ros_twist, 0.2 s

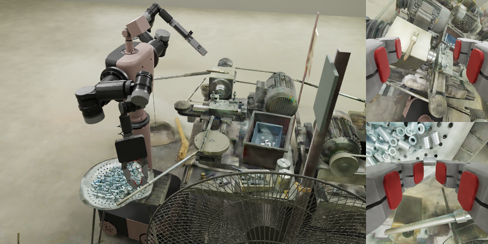R 205 -385 69, 26 -25 -93, 83 54 9, 23. L 261 496 454, 78 0 -63, 30 -87 38, 106. Camera 851 -1469 1318, -29 77 -56, 94 35 0

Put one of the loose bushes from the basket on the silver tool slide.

right_twist: {linear: {x: -0.019, y: 0.045, z: 0.009}, angular: {x: 0.31, y: -0.07, z: -1.16}}
right_gripper: {position: 0.023}
left_twist: {linear: {x: 0.000, y: 0.000, z: 0.000}, angular: {x: 0.00, y: 0.00, z: 0.00}}
left_gripper: {position: 0.106}
